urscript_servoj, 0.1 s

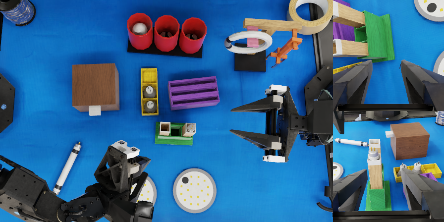R joints 36 -8 73 -134 67 163, -61 -146 166, 11 99 -8, 99 -11 0, 37. L joints -36 10 19 53 51 -47, -155 41 137, 32 -62 -72, -84 17 -51, 30. Camera -145 21 757, 17 -4 -98, -1 -100 4
servoj([0.6336, -0.1436, 1.2767, -2.3371, 1.1716, 2.8368]) # right
rq_move(102) # right
servoj([-0.6363, 0.1790, 0.3389, 0.9216, 0.8975, -0.8281]) # left
rq_move(131) # left

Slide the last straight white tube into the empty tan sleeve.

rq_move(99) # right
servoj([-0.7538, 0.2045, 0.3669, 0.8116, 0.9841, -0.5072]) # left
rq_move(110) # left
